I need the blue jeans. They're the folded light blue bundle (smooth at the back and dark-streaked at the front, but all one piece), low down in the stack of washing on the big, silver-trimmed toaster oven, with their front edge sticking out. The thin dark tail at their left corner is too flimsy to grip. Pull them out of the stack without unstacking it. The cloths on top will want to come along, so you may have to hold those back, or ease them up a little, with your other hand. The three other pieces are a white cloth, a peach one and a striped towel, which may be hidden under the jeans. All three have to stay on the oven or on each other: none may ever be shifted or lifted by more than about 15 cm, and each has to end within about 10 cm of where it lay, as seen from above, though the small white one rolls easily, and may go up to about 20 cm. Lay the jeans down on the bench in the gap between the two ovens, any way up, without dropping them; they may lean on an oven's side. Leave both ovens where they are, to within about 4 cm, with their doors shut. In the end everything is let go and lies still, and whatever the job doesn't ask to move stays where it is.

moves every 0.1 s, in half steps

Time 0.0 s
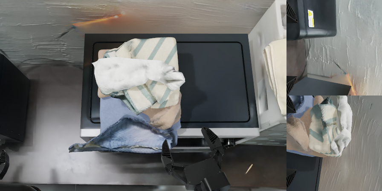C574 R524690285468524592594500533094e525666145 L390727280514528595599499486095e377675143

R494500501500496500460 L512498501495504493481
R488498499500492500460 L524494499490508485481
R482498500500488500460e541462505 L536488500485512478484e433486510
R480496500502486500460e551452508 L544486499483514472492e413488516
R477504497498486500460 L552484500481518472500
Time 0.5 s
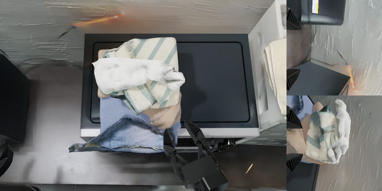C574 R520689285460523589591499541041e532661147 L398725280528536589595477479075e367674146

R475504497498486502460 L548486500481518472500
R476500499500484500466e536478514 L549480502485518472500e449514526
R478498499502484500480e540474515 L545482503485516474500e447520530
R478502499500486500494 L546484501483516474500
R476502499500486500500 L544482501483516474500
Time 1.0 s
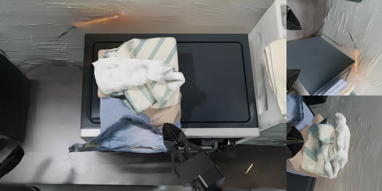C574 R514689285448523583585499553000e540657150 L411722279551540576581448473075e356679152

R472502499500484500500 L544482499483516474500
R474500501500486502500 L544484497483516474500
R466502502500486500500e533496520 L544488495483514472500e455526548
R458504503500486500500e537494524 L542488495483514472500e456522550
R456506503498486500500 L545490491481516472500
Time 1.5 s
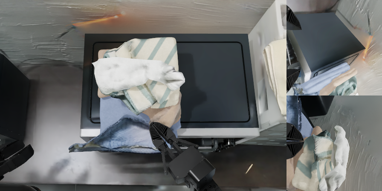C574 R505689285438523575577499564000e547657155 L423718277571535561559424474075e347686163

R456506503498488500500 L545490489481516472500
R454506505500488500500 L545490487483516472500
R454508505500486500500 L546490484483516472500
R457508509500488498500 L548488482481516472500
R457508511500492498500e541502541 L548488482480516470500
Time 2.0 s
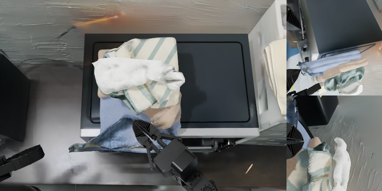C574 R494691287431524569570499571000e555660163 L435715273586523545533407483075e342692174

R457508513498498498500e537500540 L548488480480516470500
R459514513496502498500 L548488480480516470500
R459512515498504500500 L548488480481516472500
R460512519498506498500 L548488480481516472500
R467510514 L538492483485514478500
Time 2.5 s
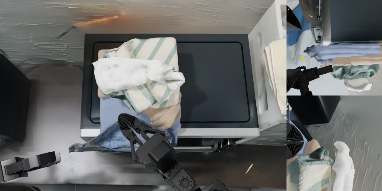C574 R485695292435527571573499568000e563662172 L447712268595506529507400497075e342699183

R473506509500500500500 L529494489490510481500
R487504506e517496524 L513496494495504491500
R494500501e509492511 L504498498
hold
hold
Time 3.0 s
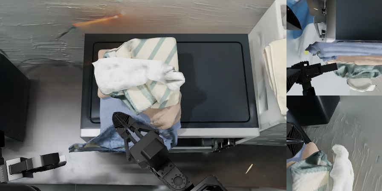C574 R483695293435527571573499568000e566662177 L450711267596501526501400500075e344703186

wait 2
R501504506498504500500 L529500509
R499508512 L558500517
R494508515498504498500 L585494524
R496510519498508498500 L598494531
R492508517498506498500 L600492530
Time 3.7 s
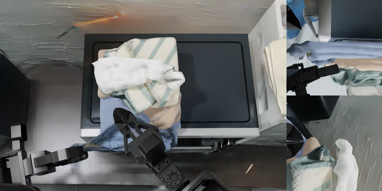C574 R483698296439530574577499564000e569663182 L468711273596502527502400501075e356713192

R492508517498506498500e521496544 L596492527
R494508519498506498500e522492546 L579494521
R494512517496506498500 L564494517
R496510515 L546498513
R497506510500502498500 L535498508
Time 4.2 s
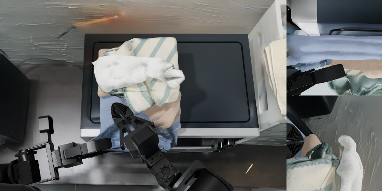C574 R481700300443532576580500560000e573663191 L484710277596501527501400500075e370720199

R501504508 L519500506498500498460e500504520
R502502504 L506500501498502498460e490500515
R502502502 L502502498500502502460
L502502500502500502460
L502506502500500502460
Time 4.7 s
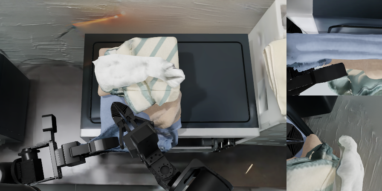C574 R481700301444533576580500560000e573663193 L486710278597500526500400501045e370720201

L500506500500500500460
L500506500500500500460
L500504500
L500504500
hold
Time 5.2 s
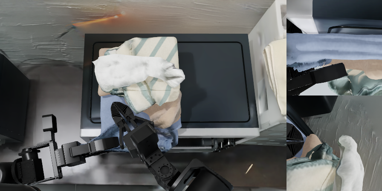C574 R481700301444532576580500559000e573663192 L486710278597500526499400501045e369720201

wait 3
R502500498 L487504495500504502490
R502500496500502500500 L477504491500508502490
R501500492 L460504485500514502490
R501502488 L453504479500518502490
R500502486 L447502480502518502490
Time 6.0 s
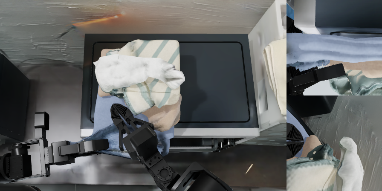C574 R481700299444532577581499559000e572663190 L478710275599500517500400501045e361718205

R502502486 L447502480502518502490
R503502490e499486490 L444502483502518502490
R503502492e501484494 L440502485502520502490
R503502494502498500500 L436502489500518502490
R503500494 L437502491500518502490
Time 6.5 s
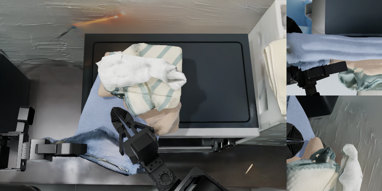C574 R482700297444531576580499560000e572661188 L463710272600501501501400501045e349712213

R505504493500498500500 L447502492500514502490
R503502494 L457502495502512500490
R504502498 L477502495502508500490
Re504490504 L492502497
Re505492505 L498500496
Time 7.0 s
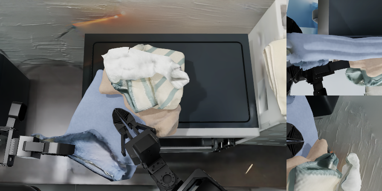C574 R483700296443531576580499560000e571660186 L457711272600501495501400500044e344709217

L498500496
L498500496
L498500496
L498500496
L498500496
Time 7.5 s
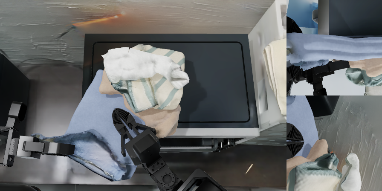C574 R483700296443532576580499560000e571660187 L457711272600501495501400500044e344709217

L498500496
L498500496
L498500496
L498500496
L498500496
R500500498 L482500502500498500490
R498500496500498502500 L467500508500496500490
R500500496 L448500516500494500490
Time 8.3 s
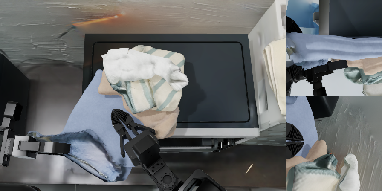C574 R482700296442531575579499561000e571660186 L452711272600501496501400500045e341707215

R504502496 L436498522498492500490
R504504496 L430498524498492500490
R504502496e502488500 L430498522500492500490
R504502496e502486502 L430498522500490500490
R501504494 L432496520500488500490
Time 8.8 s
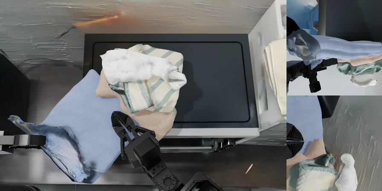C574 R482700294442531575579500561000e571658185 L435711278600501504501400501045e334700211

R504502496 L432494520500488500490
R504500496 L432492518502488500490
R502500496 L432490518502488498490
R502500496 L431488516500488498490
L431484514500488498490
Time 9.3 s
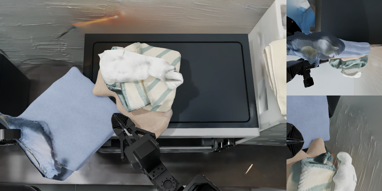C574 R482700293442531575579500561000e571657184 L418711282599502514502400502045e329694205

Re505488509 L431480512502488498490
Re508486513 L430478508502488498490e477462475
R502504500 L432476506502488498490e477458473
L434474502500488500490
L436472500500488498490
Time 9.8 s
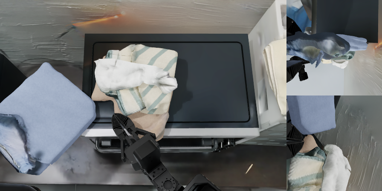C574 R482700293442531575579499561000e571656185 L400707284597502525502400502044e325686199

L445474498502490498490
L456476499502492498490
L478480499e491478489
Re505492509 L496484498e492482497
Re505492507 L505488495
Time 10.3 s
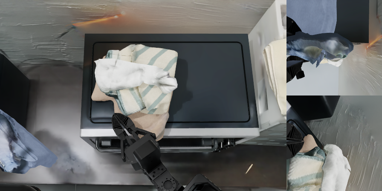C574 R482700293442531576579499561000e572655186 L392705284595504530503400502045e324682195

L506484497
L504486500
L504486500
L504488500
L502492500
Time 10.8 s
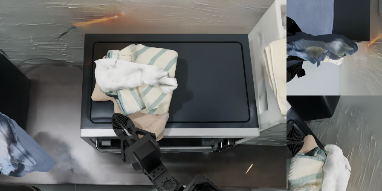C574 R482700293442531576579499561000e572655186 L392704284596502529502400502044e324682195

L500496500
hold
hold
hold
hold
R505496495500496500500 L517514494500492500490
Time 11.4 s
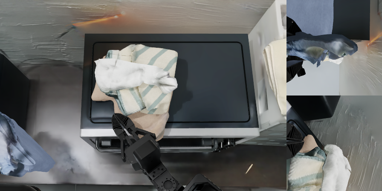C574 R482700293441531575579500562000e572654185 L393704284595502531501400501044e325683193

R511490489502492502500 L535530488498484500490
R520484482504490504500 L546550476496476498490
R523484477504488504500 L549562474498470500490
R525482477504490502500 L541570473496460498490
R525482477504488502500 L529570474496456496490
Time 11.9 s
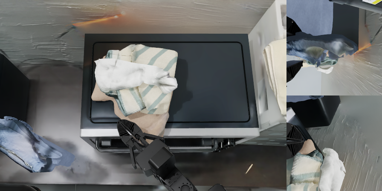C574 R486695287432526569571500570000e567650175 L402719279583503556502400503044e345693171

R520486482504490502500e487474479 L521572475496454496490e629506398
R519492490502494500500e493478491 L519570478496454496490e623488413
R509498493 L521572475494458497490
R506500499 L519572476496460496490
R500500498 L516574478498464496490e569482468
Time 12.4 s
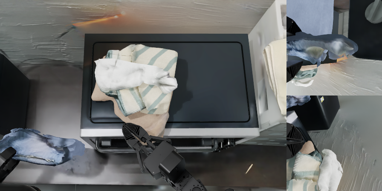C574 R489693285430525566568499573000e565646172 L405738274555504584499400505044e376693153

L515580476495468495490e544486483
L518582484493470495490
L514580498495468495490
Re507490509 L508548537498478496490e517532522
Re507488511 L506528566496490498490e482542534
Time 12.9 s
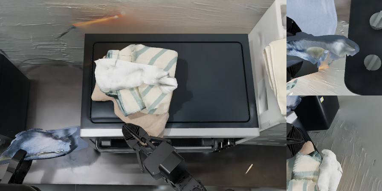C574 R489693285429525566568499573000e565645172 L406754277532505595494400507044e386695154

L509518573496498500490
L508506582498496500490
L504504582498494498490e481544547
L504504582500494498490e472544550
L508518571498498500490
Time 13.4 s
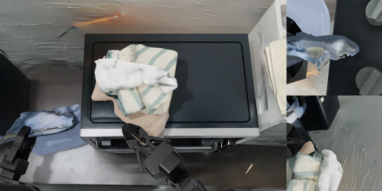C574 R489693285429525566568499573000e565645173 L406758297528508596494401510044e382706165

L508530566496498498490
Re507490511 L506546548494496499490
Re507490511 L506556534494496499490e473528547
L506558519492500497490e459520541
L511554511494504499490
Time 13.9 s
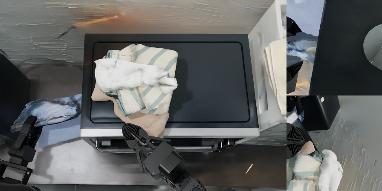C574 R489694285429525566568499573000e566643174 L406770306525512596491401515044e379714177

L507550505
L504552502496500500490e477512531
L504544500e469508528
L508536497496504500490
Re505492509 L506520499
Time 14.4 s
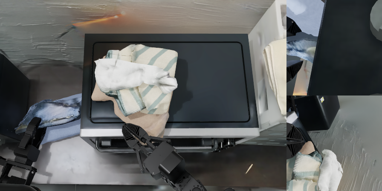C574 R489693285430525566568499573000e566643174 L407780307525514596491402517044e376716183

Re505492509 L504506500
L504500498
L504502498
L504502498
L504502498
L504500498
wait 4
R500500500500500500540 L500502500500500500519
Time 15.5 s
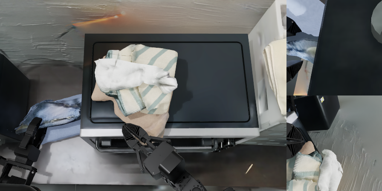C574 R489693285429525566568499573003e567642175 L407780307526515595491402518044e375716184

R500500500500500500540 L500502500500500500519
R500500500500500500540 L500504500500500500516
R500500500500500500536 L498504500500498500507e477500511
R500500500500500500524 L492502483e468492498
R500500500500500500514 L492500465
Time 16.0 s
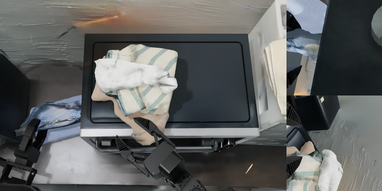C574 R489693285429525566568499573059e567642175 L407780305526514596490402517061e372715183

R500500500500500500505 L486502447
Re505492509 L481502438
Re505490511 L473500429
L471492425
L470480415e465450446
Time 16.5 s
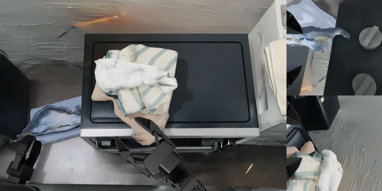C574 R489693285429525566568499573061e567641176 L402777288526513596490402517061e367708173

L467474407e463440440
L476476418
L478484434
L484492466
L490500487
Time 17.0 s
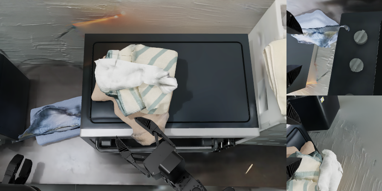C574 R489693285429525566568499573061e567641176 L398773273526514595490402517061e362698163

L494500501
L494502501
L494502501
L494502501
L496502498
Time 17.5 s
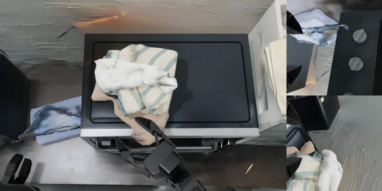C574 R489693285429525566568499573061e567641177 L398772273526514596490402517061e362698163

hold
hold
hold
hold
hold
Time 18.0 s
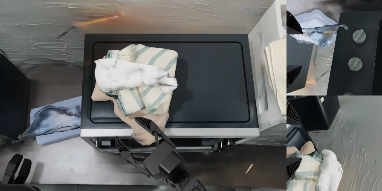C574 R489693285429525566568499573061e567641177 L398773273526514596490402517061e362698163

hold
hold
hold
hold
hold
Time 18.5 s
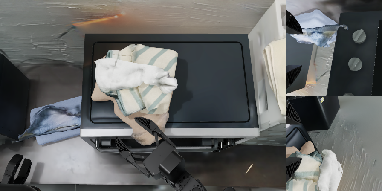C574 R489693285429525566568499573061e567641177 L398773273526514596490402517061e362698163

hold
hold
hold
hold
hold
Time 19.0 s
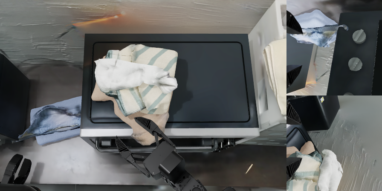C574 R489693285429525566568499573061e567641177 L398773273526514596490402517061e362698163

done
